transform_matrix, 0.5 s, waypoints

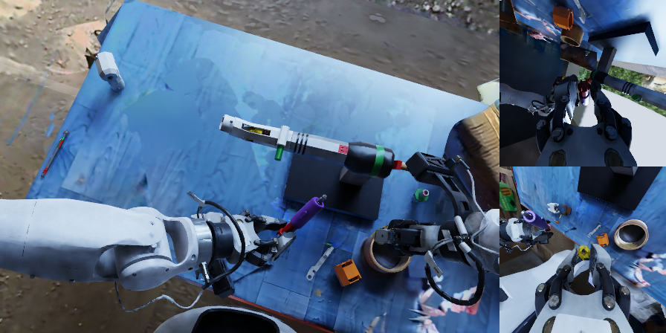R 360 -218 202, 7 55 -83, 17 -83 -53, 22. L 342 -56 164, 30 -83 -47, 81 48 -33, 23. Camera 232 -15 857, 30 5 -95, 17 -98 0
right matrix: 0.982 0.173 0.075 0.360 0.105 -0.831 0.546 -0.218 0.157 -0.528 -0.835 0.202; gripper: 0.022
left matrix: -0.500 0.812 0.300 0.342 0.282 0.480 -0.831 -0.056 -0.819 -0.331 -0.469 0.164; gripper: 0.023

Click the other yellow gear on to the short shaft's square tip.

right matrix: 0.985 0.160 -0.063 0.417 0.161 -0.732 0.662 -0.133 0.059 -0.662 -0.747 0.260; gripper: 0.000
left matrix: -0.490 0.820 0.297 0.342 0.292 0.475 -0.830 -0.056 -0.821 -0.320 -0.472 0.164; gripper: 0.000
